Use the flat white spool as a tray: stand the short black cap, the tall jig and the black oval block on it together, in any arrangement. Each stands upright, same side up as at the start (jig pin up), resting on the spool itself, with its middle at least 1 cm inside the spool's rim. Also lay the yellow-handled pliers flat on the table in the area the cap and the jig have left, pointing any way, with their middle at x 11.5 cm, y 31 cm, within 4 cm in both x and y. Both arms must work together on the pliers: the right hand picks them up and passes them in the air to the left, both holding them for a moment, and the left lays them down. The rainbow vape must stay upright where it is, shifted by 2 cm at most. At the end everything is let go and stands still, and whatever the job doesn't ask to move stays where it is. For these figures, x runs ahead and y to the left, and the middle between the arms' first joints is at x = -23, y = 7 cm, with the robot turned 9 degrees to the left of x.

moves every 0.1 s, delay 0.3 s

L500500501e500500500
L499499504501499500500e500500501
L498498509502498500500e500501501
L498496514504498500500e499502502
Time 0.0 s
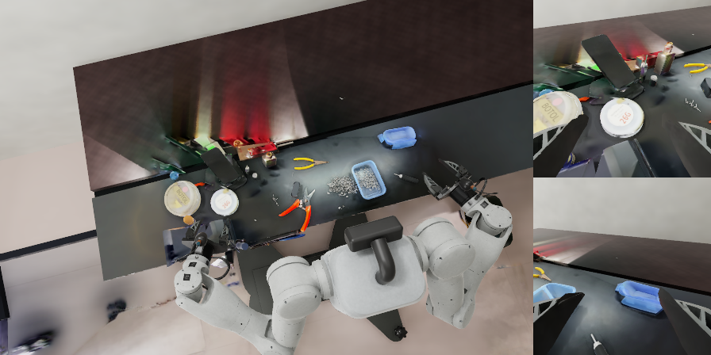C575 R650813341444526578581501558082e643790224 L458812289514556582599498485083e515795198

L498495518505497499500e499502503
L498495521505496499500e499502504
L497494523505495499500e499503505
L497492526506495499500e498503506
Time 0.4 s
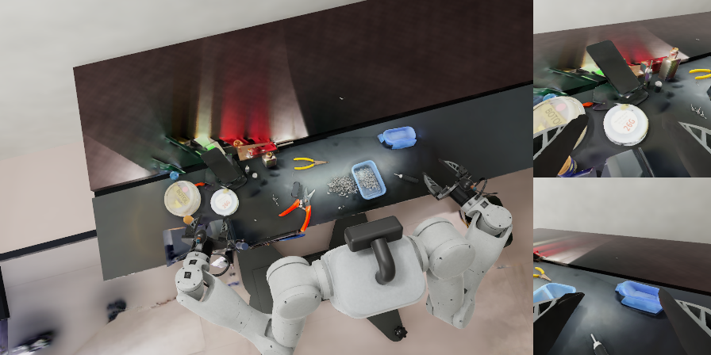C575 R650813341444526578581501558082e643790224 L456810294510552585599498489083e515796198

L497492528507494498500e498503506
L498493529506494497500e498504506
L498493529506493496500e498504507
L498493530506492496500e498504507
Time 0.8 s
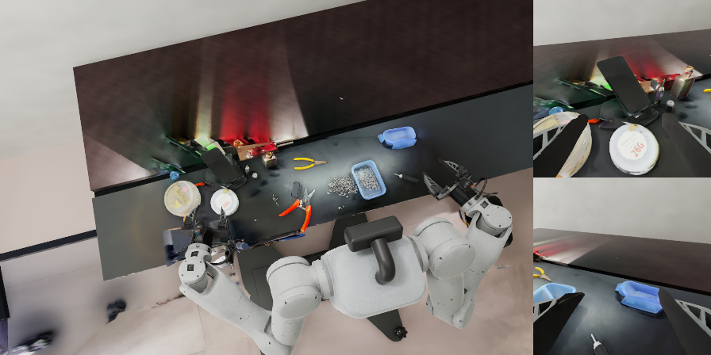C575 R650813341444526578581501558082e643790224 L454808305502544590600496499083e514797201

L500495530505492495500e498504508
L501497529504492495500e498504508
L502499529504492494500e498504509
L504501527503492493500e498504509
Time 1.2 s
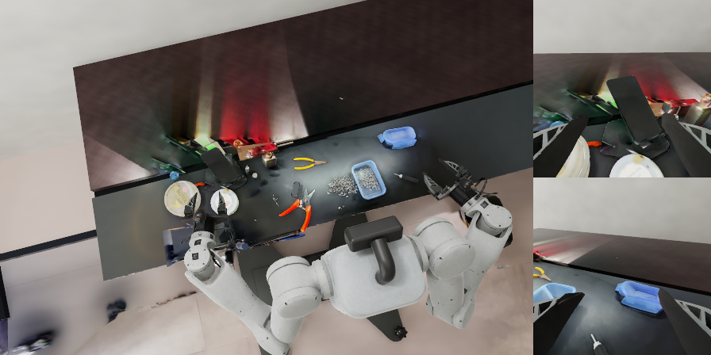C575 R650813341444526578581501558082e643790224 L452806316494538592599490510083e514799203

L506504526501491493500e498504509
L508507524499492493500e498504509
L512509523498493493500e497504510
L513511521497493493500e498504510
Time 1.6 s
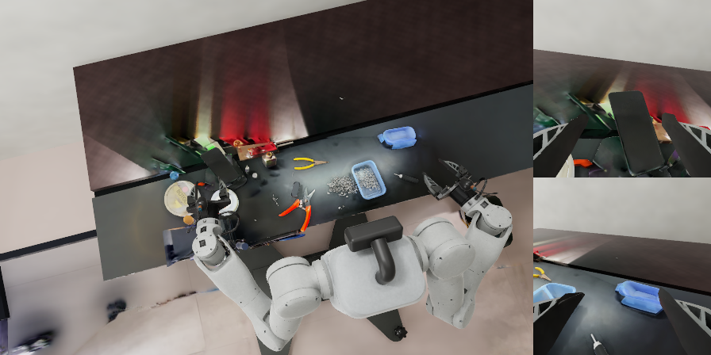C575 R650813341444526578581501558082e643790224 L452807327483536592594480526083e513800207

L518513519496494492500e498504510
L520515516494495493500e498503510
L522517513493496494500e498503510
L524517511492496495500e498503509
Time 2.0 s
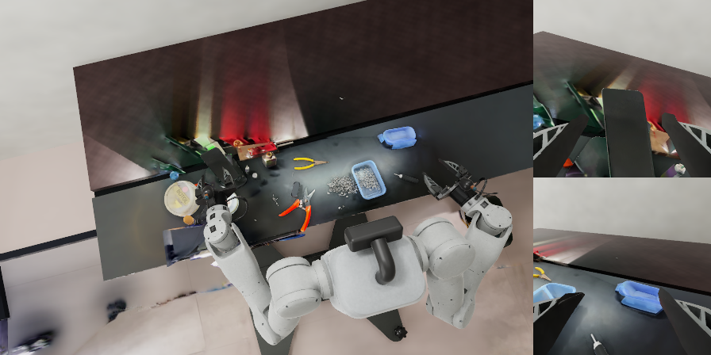C575 R650813341444526578581501558082e643790224 L457814335477544587588471538083e512802211

L527518509491497495500e498503509
L528517507491498496500e498503509
L528517503490499497500e498503509
L529516501490500498500e498502509
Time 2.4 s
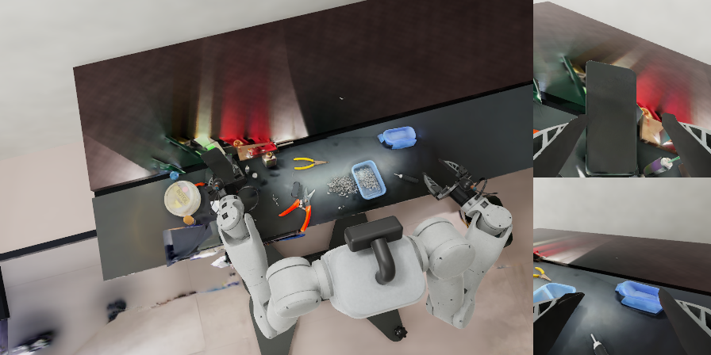C575 R650813341444526578581501558082e643790224 L466822338475557579583470548083e512803214

L528514499490501499500e498502509
L527513497489502500500e498502509
L525511496490502501500e498502509
L524509496491502502500e499502508
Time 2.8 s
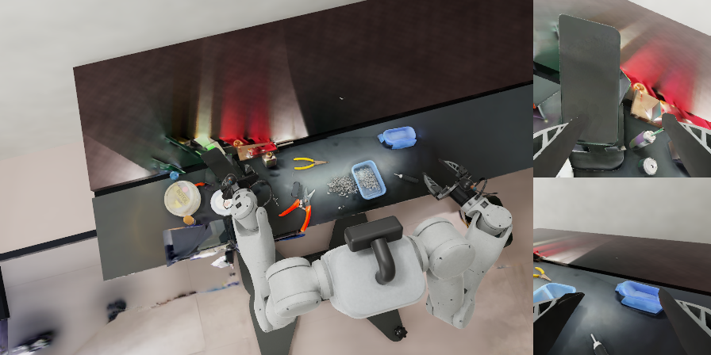C575 R650813341444526578581501558082e643790224 L477829337476569568581476553083e511804218

L522508495491503503500e499502507
L520506495492503503500e498501507
L518505494493503503500e498501506
L516504494493504503500e499501505
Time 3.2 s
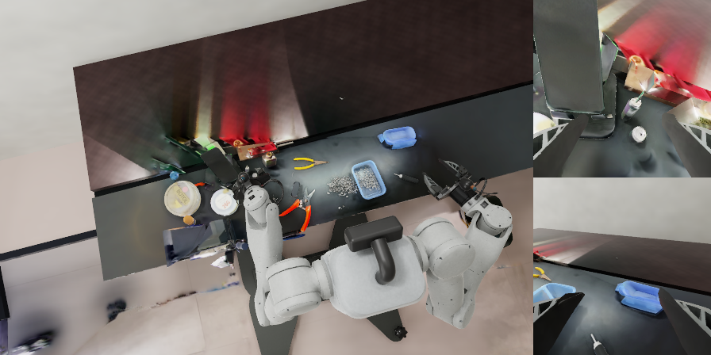C575 R650813341444526578581501558082e643790224 L485834335476577559583485554083e511805220

L513502495494503503500e499501505
L511500496496503503500e499501505
L509501497496503502500e499501503
L507501497497502502500e499501504
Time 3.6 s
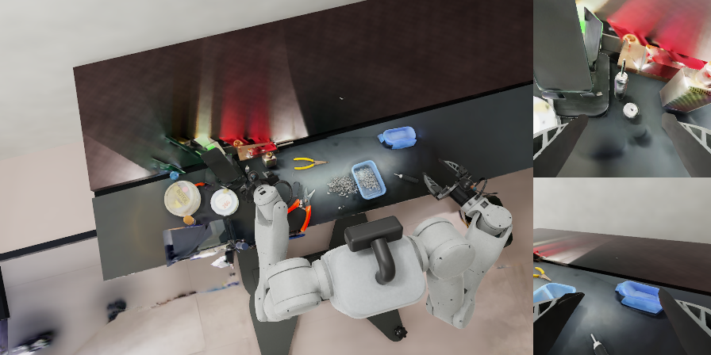C575 R650813341444526578581501558082e643790224 L492836332474582551586495551083e510805223

L504500498498501502500e499500503
L503500499e499500502
Le499500501
hold
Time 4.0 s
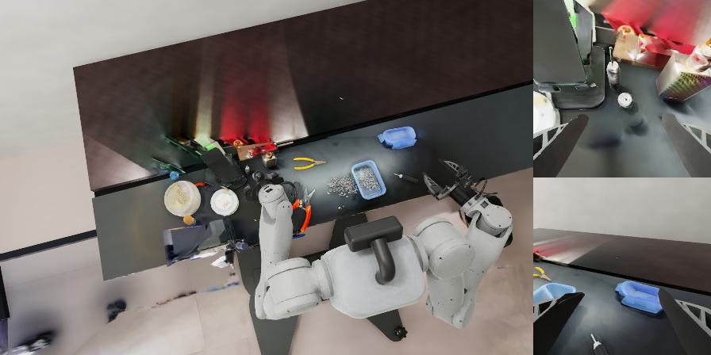C575 R650813341444526578581501558082e643790224 L494836331473583548587499550083e510805224

hold
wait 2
L499504502500500500460
L498508505500500500460
L497509506499500500468e477496505
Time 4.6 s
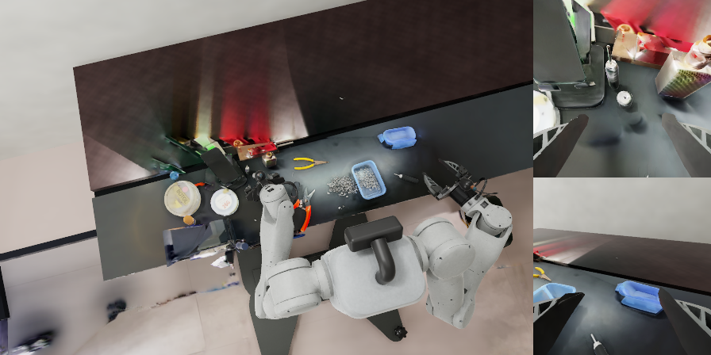C575 R650813341444526578581501558082e643790224 L495836331473583548587500549076e508805224

L497509506500501500487e471494506
L494508507
L495509506
L497509506e480495508
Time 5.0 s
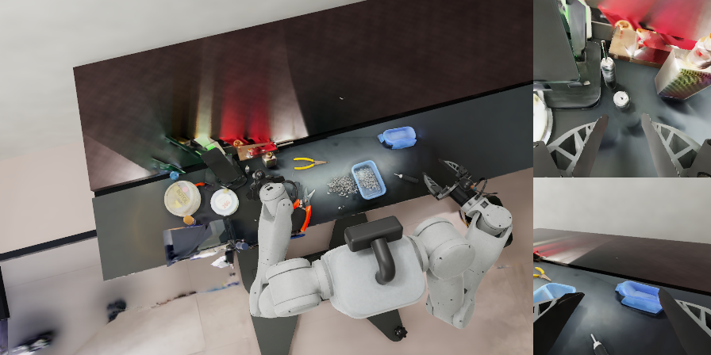C575 R650813341444526578581501558082e643790224 L494839333474584548587499549037e504804225

L497509506e477493508
L494509506
L496509507
L497509506
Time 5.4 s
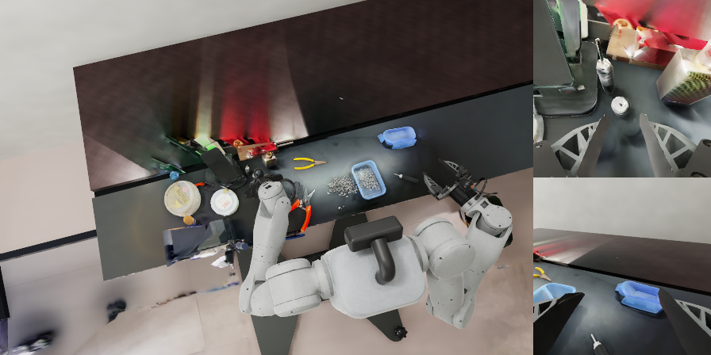C575 R650813341444526578581501558082e643790224 L493843335474584548587499549036e498803227

L497509506e485495508
L497510506e483494508
L494509506
L497505503499500501474
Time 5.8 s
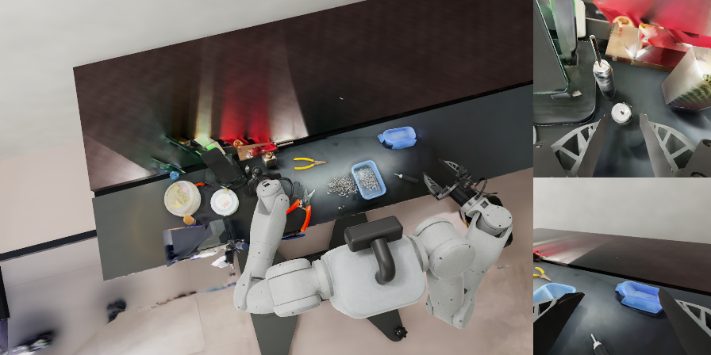C575 R650813341444526578581501558082e643790224 L492848338474584548587499549036e493801229

L499501501500500501474
L501500501500500500486
L501501500500500500490
L500501500500500500490
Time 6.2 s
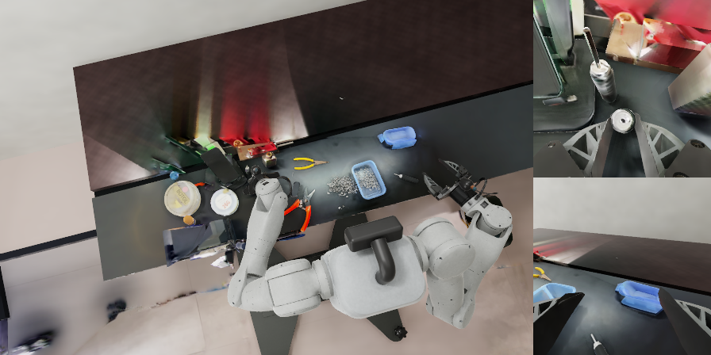C575 R650813341444526578581501558082e643790224 L491849339473584548587500549020e490800231

L501500500500500500490
L500496500
L500492500
L500489501e492496503
L500488501e490495503
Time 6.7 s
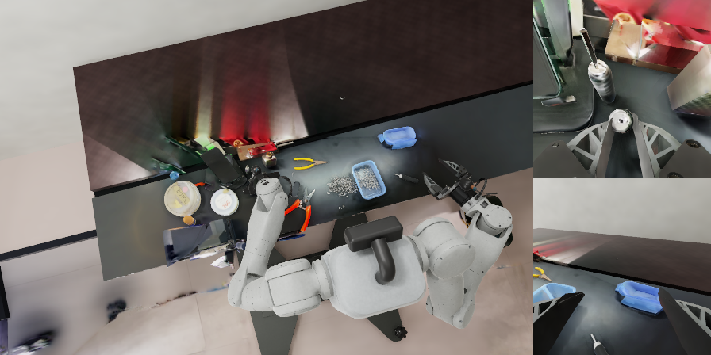C575 R650813341444526578581501558082e643790224 L491849339473584548587500549020e490800231

L498488501
L500489501
L499489501
L499488501
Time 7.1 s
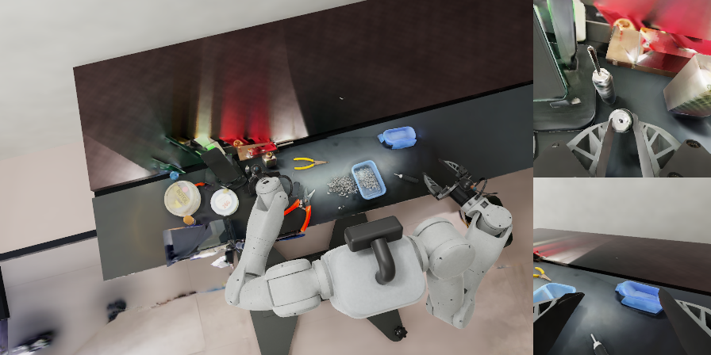C575 R650813341444526578581501558082e643790224 L491845339473584548587500549020e488799232

L500488501e491495504
L500488501e489494505
L498487501
L499488501
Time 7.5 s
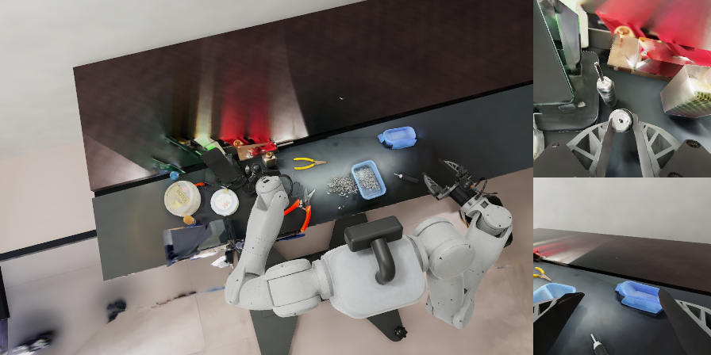C575 R650813341444526578581501558082e643790224 L491841339474584547587500549020e488799232

L499493501
L499496501e495497502
L499498501e495497502
L499498501
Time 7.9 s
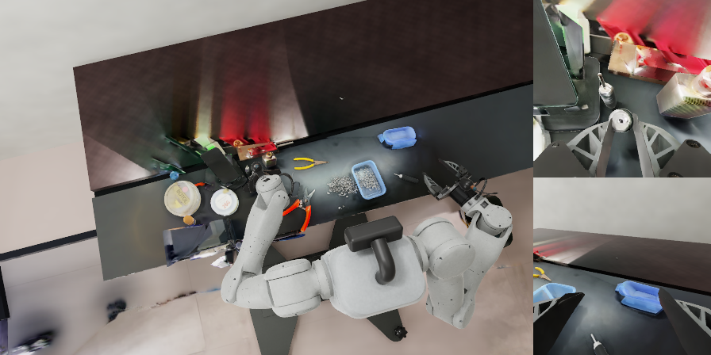C575 R650813341444526578581501558082e643790224 L491838339473584548587500549020e485798234

hold
hold
hold
L495500496500505500490
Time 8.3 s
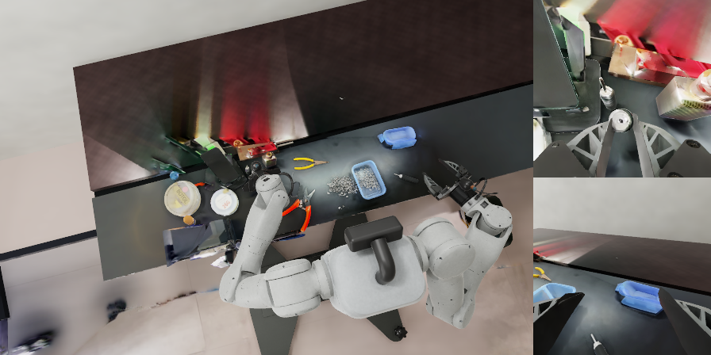C575 R650813341444526578581501558082e643790224 L491837339473584548587500549020e483796233

L491501492500509500490
L485502489500510501490
L489501491500508501490e472476488
L487501491499507501490e470472490
L488501491499510501490
L486501489500511501490
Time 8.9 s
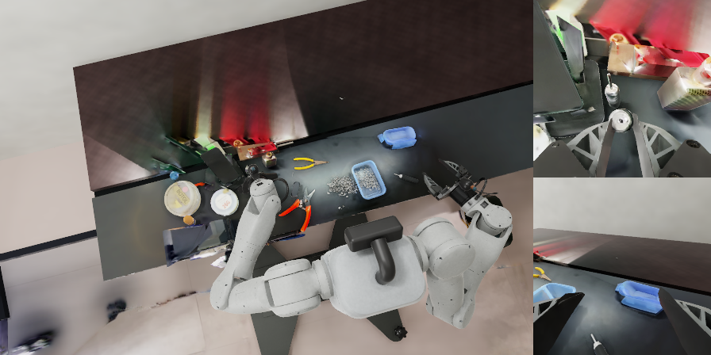C575 R650813341444526578581501558082e643790224 L488838336481584552593499536020e474789227

L488501491500508502490
L487501490499507502490
L489501490499510500490e477464493
L484501489500511501490e476458493
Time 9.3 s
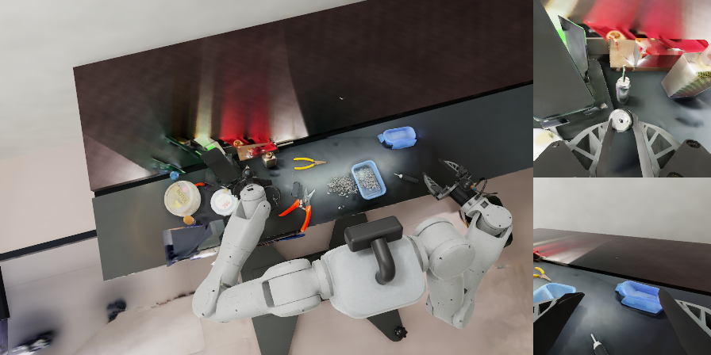C575 R650813341444526578581501558082e643790224 L484838333488583554597499522020e465777223

L485502491499508503490
L487502490499507502490
L489501491500509500490
L485502490499509502490
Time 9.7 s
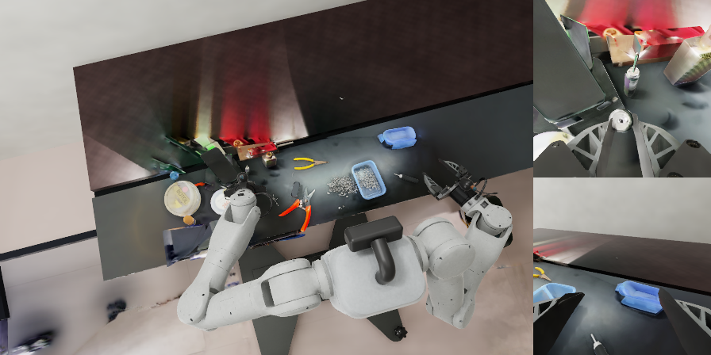C575 R650813341444526578581501558082e643790224 L481838329496583555600499508020e458765220

L487502491499508502490
L489501493500507501490
L489501493500507501490
L490501493500506501490
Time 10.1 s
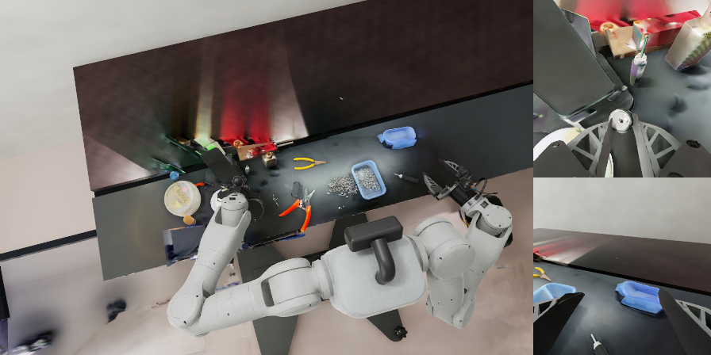C575 R650813341444526578581501558082e643790224 L478838326502584555600499497020e455756219

L491501494500506501490
L492501495499505501490
L492500495499504501490
L495500497500504501490
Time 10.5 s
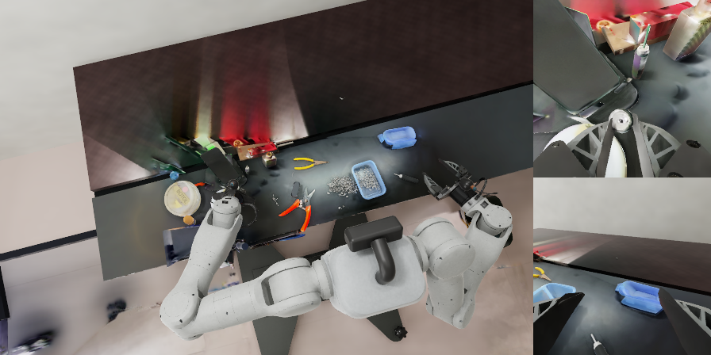C575 R650813341444526578581501558082e643790224 L475839323508583555599499486020e453747219

L494501497500504501490
L495500497500503500490
L495501496500503501490
L496502496500503500490
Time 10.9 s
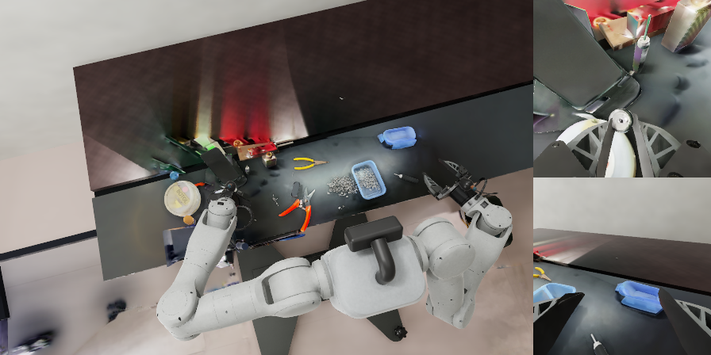C575 R650813341444526578581501558082e643790224 L474839322511583554598500481020e452743220

L496502496499503500490
L495501497
L496501497500502501490
L497501497500503500490
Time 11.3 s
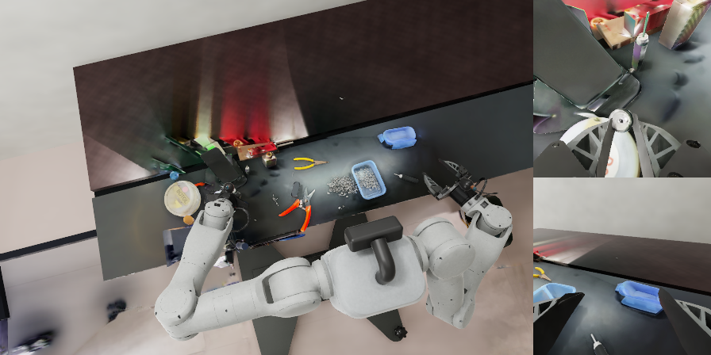C575 R650813341444526578581501558082e643790224 L472839321513583554597500477020e451740220

L496502496499503500490
L495501497500503500490
L496501497500503500490
L496501496499503501490
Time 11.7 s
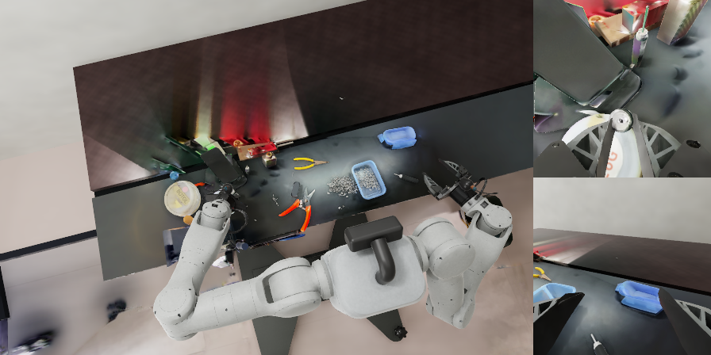C575 R650813341444526578581501558082e643790224 L471839320515584553596500474020e451738221

L496501497500503501490
L497501498
L498501498
hold
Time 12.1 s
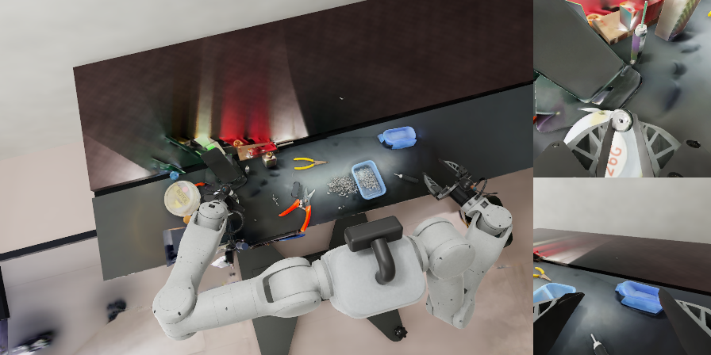C575 R650813341444526578581501558082e643790224 L470839319517583553595500469020e451736222

hold
hold
hold
L498503498
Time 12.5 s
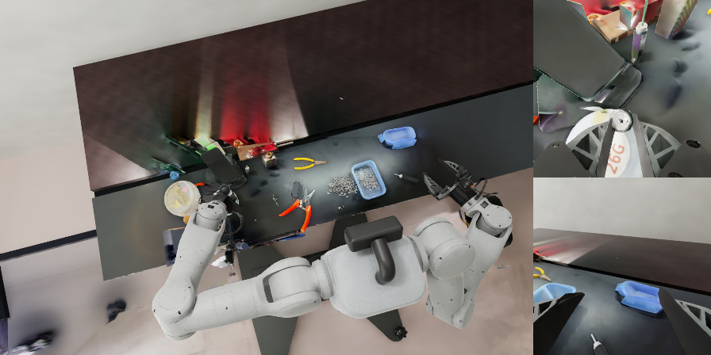C575 R650813341444526578581501558082e643790224 L469839319517584552595500469020e451736222

L496506496
L495509495
L496510496
L497510497
L498510498
L500508499
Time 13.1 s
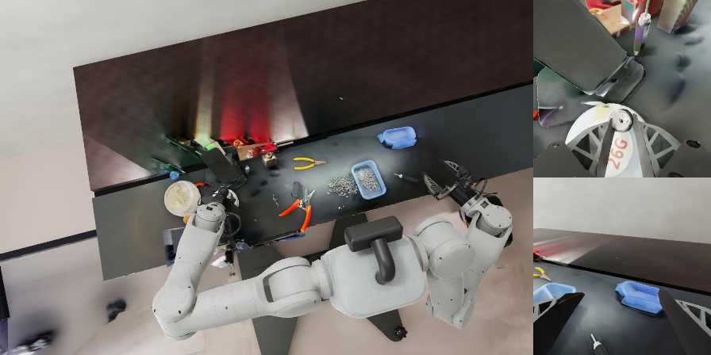C575 R650813341444526578581501558082e643790224 L468842318517584552595500469020e451737221

L501506500
L500503501500500500514
L499501501500500500514
L499500501500500500510
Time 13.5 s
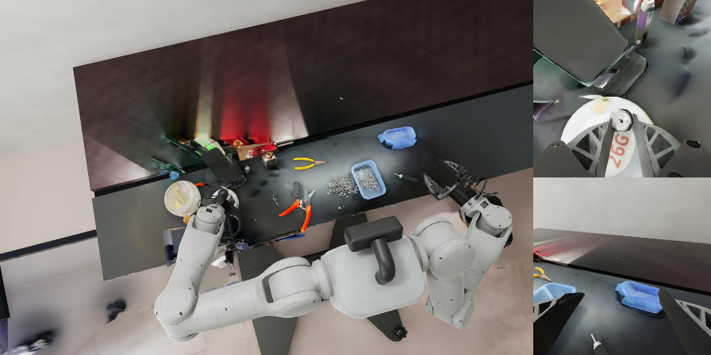C575 R650813341444526578581501558082e643790224 L468845317517584552595500469022e451741220

hold
L499496498
L498492495
L497492492
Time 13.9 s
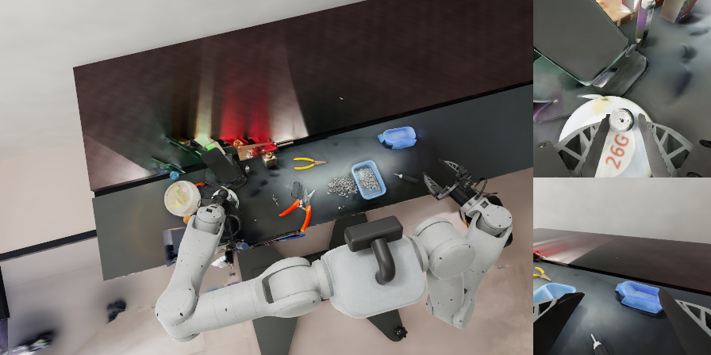C575 R650813341444526578581501558082e643790224 L468845317517583552595500469033e451739221

L497493491
L497492491
L496492491
L496492491499500501507
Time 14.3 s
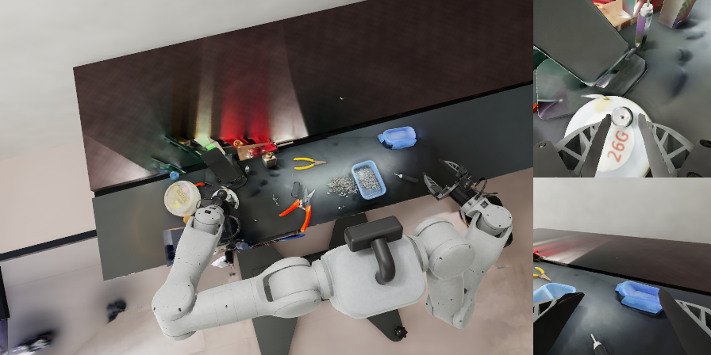C575 R650813341444526578581501558082e643790224 L467841315517583553595500469033e451731224

L496492491500500501507
L496492492
L496492491
L497492492
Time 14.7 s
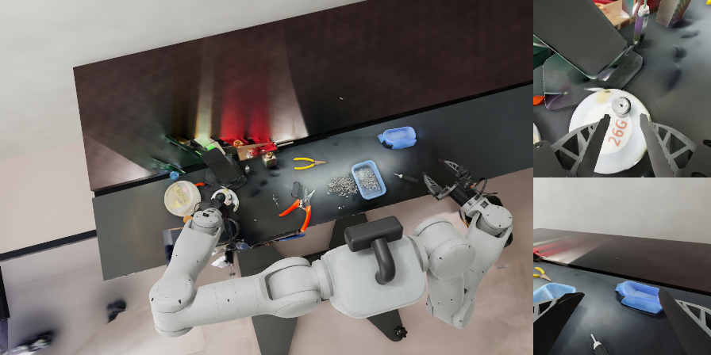C575 R650813341444526578581501558082e643790224 L466839312517583553595500469040e451723226

L497492492
L498495495
L499498498
hold
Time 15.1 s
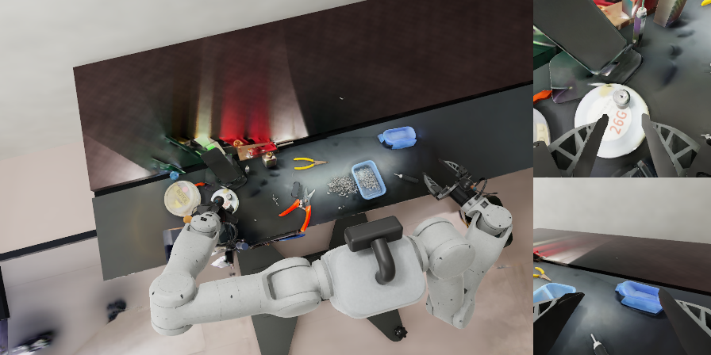C575 R650813341444526578581501558082e643790224 L465836308517583553595500469040e452716228

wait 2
L499497503e501497502
L496490511502498502500e503489509
L493481522505497505500e506480520
L499476530506498507500e510472533
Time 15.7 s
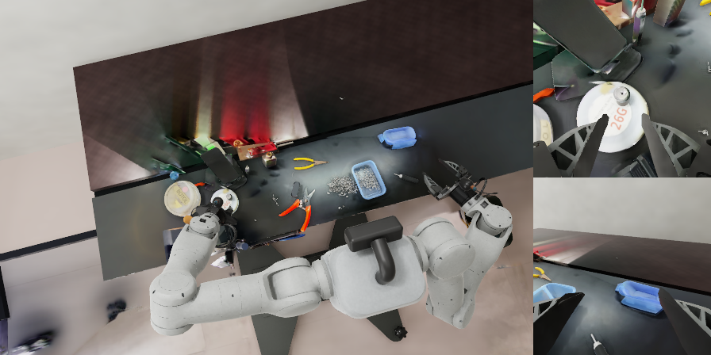C575 R650813341444526578581501558082e643790224 L464834309516583553595501470040e454712231

L510477537505498507500e515470547
L527482540505500506500e520474559
L547493537504501504500e526481569
L567508528501502501500e532492576
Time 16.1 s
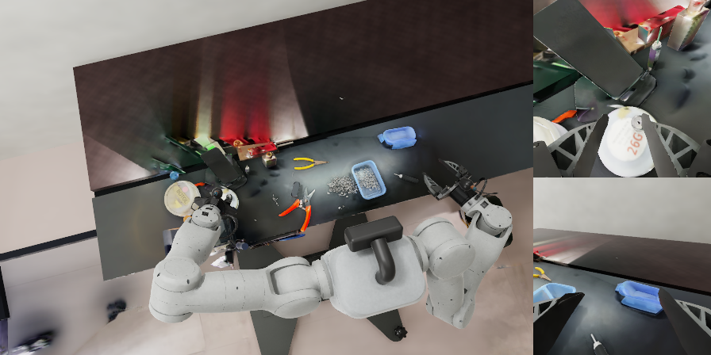C575 R650813341444526578581501558082e643790224 L465824324506578562596512476040e459704246

L584522515498503497500e537505578
L593532498495502495500e540517574
L595538480492502494500e542526566
L591538467490502494500e541531556
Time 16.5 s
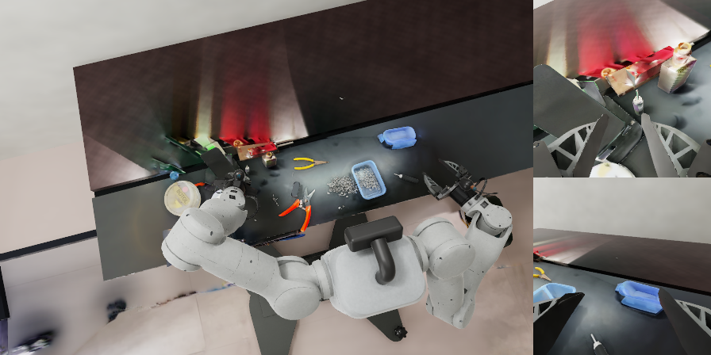C575 R650813341444526578581501558082e643790224 L486824336504575566597514478040e469701269

L578533460490501494500e537531543
L560524462491501495500e529527530
L536515473494501497500e518517517
L515506489e507508507
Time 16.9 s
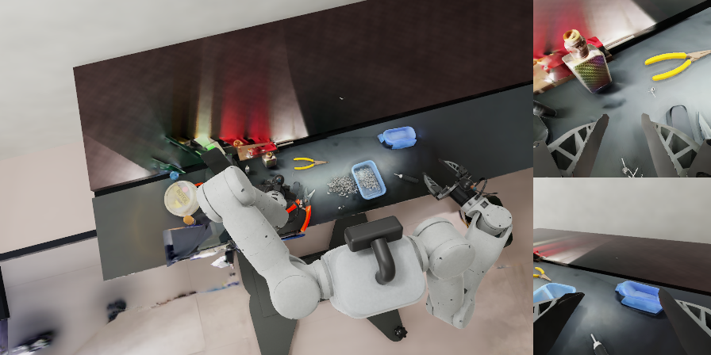C575 R650813341444526578581501558082e643790224 L521837327510581558598503478040e483709291

L504502497
hold
hold
hold
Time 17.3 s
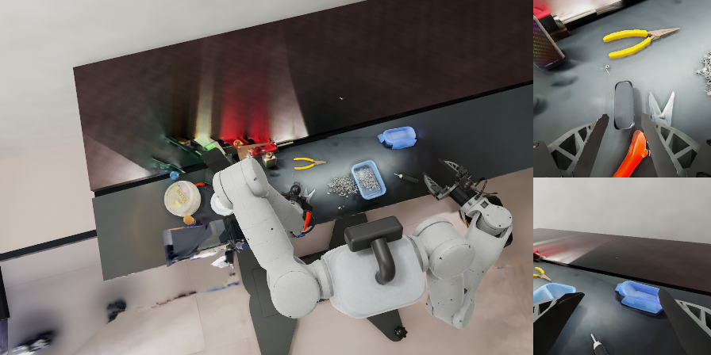C575 R650813341444526578581501558082e643790224 L529841320513584553597500477040e489715298

L502503503
L503507505
L503509506
L503509505
L503508505
L503508505e510505506
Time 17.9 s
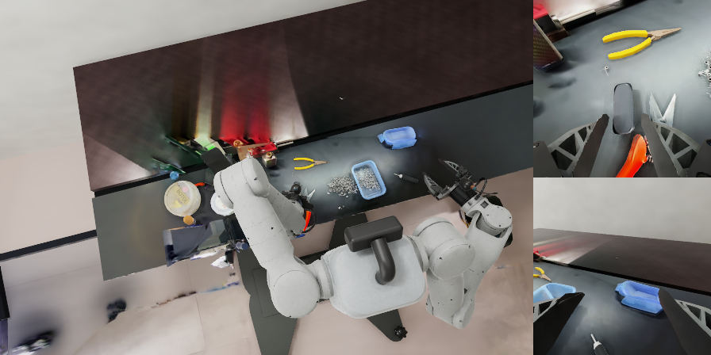C575 R650813341444526578581501558082e643790224 L530843322512584553597500478040e489717299

L503509505e511505506
L501509505
L500509505
L501509505
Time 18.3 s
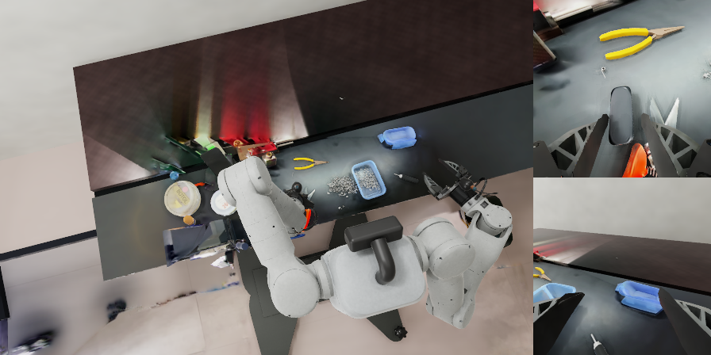C575 R650813341444526578581501558082e643790224 L531847325513584553597500477040e491720300

L501506502500500500473
L501502500500500500473e506500503
L501500500500500500486e506498502
L500500500500501501490
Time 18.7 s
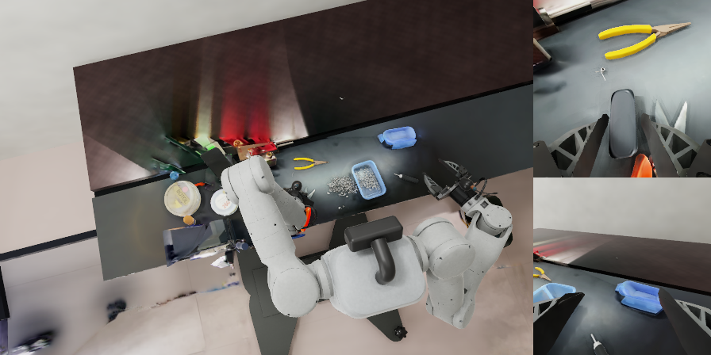C575 R650813341444526578581501558082e643790224 L531849326512584553598500478026e493722302

L499500500500500500490
L499500501500500500490
L499496500
L498491500
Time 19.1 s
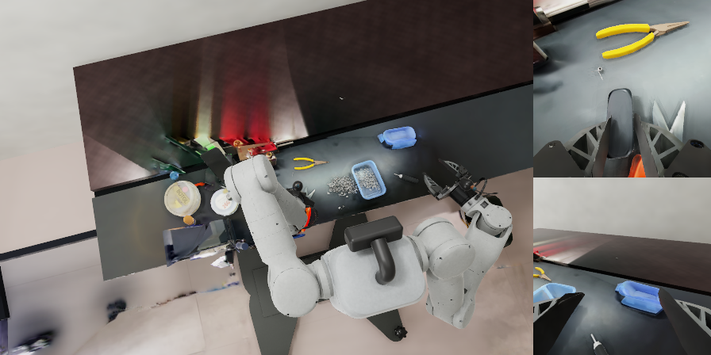C575 R650813341444526578581501558082e643790224 L532849326513584553597500477024e494721302

L497489500
L495489500
L493489500
L492490500e501486496
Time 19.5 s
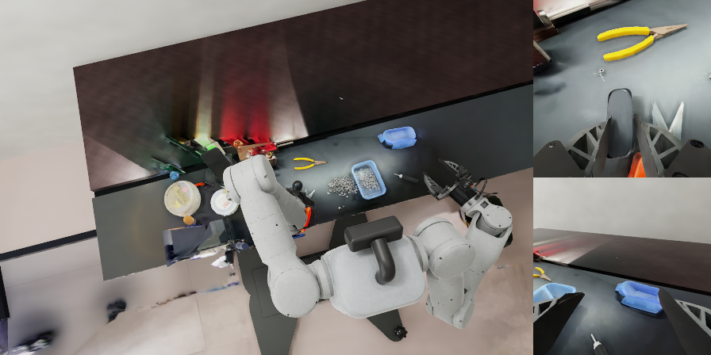C575 R650813341444526578581501558082e643790224 L531846326513584553597500477024e493718301

L492491500e501487496
L492491499
L491491499
L491491500
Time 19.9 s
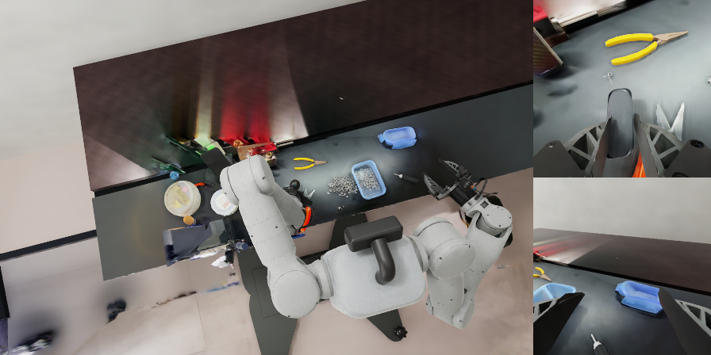C575 R650813341444526578581501558082e643790224 L528842326513584553597500477024e492714299

L491492500
L491492499
L491492499
L491491499
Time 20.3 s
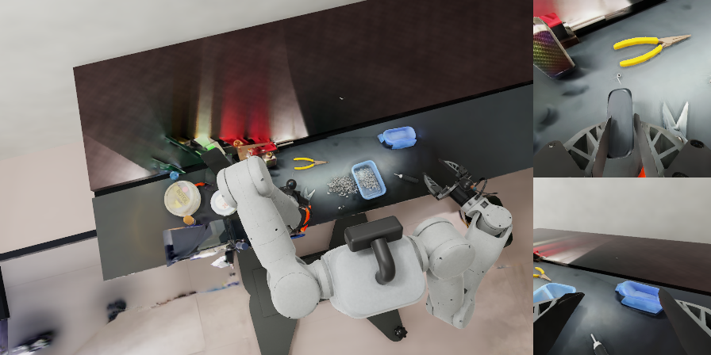C575 R650813341444526578581501558082e643790224 L525840325513584553597500477024e491710297

L492491500
L492491500
L491491499
L491492499
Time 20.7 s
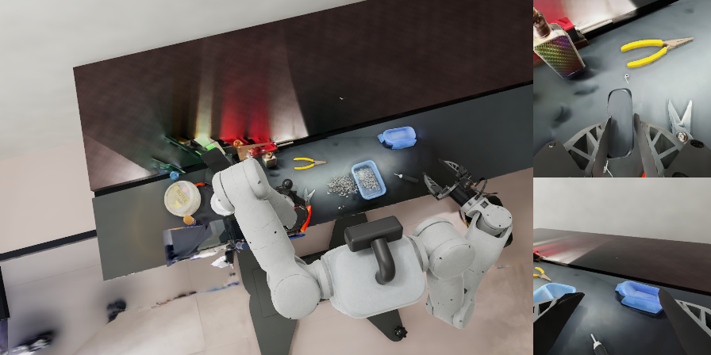C575 R650813341444526578581501558082e643790224 L521836325512584553597500477024e489706294

L491492499
L491491500
L495494500
L499497501
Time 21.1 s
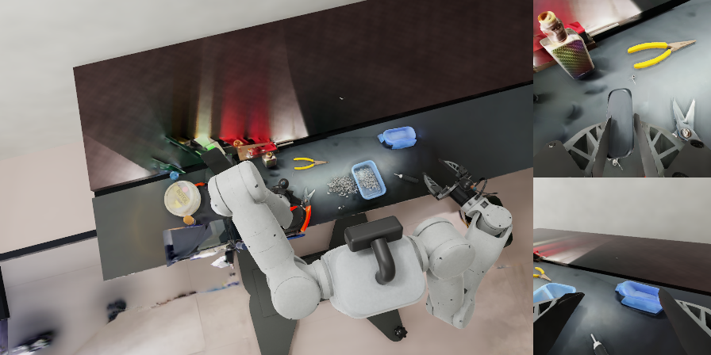C575 R650813341444526578581501558082e643790224 L518833324513584553597500477024e487702291

L500500500
hold
L496500503e499500499
L485499510503501499490e494500496
